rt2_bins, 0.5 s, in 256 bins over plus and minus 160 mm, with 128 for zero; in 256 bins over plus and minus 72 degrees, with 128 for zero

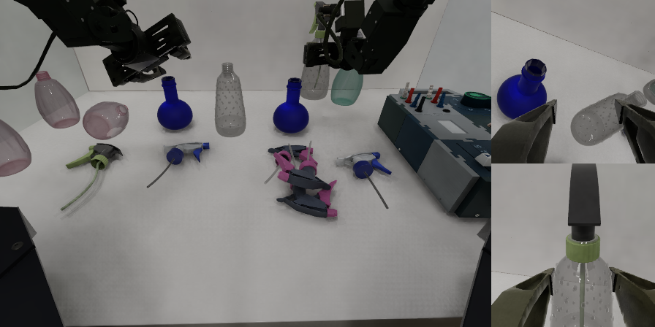R 549 -185 163, 98 17 -10, 17 -99 0, 52. L 389 134 171, 87 -25 -43, -3 -89 46, 55. Camera -116 -8 310, 80 1 -60, 1 -100 -1

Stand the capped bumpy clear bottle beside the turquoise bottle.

0 161 122 111 128 128 124 211 137 145 107 146 106 127 47
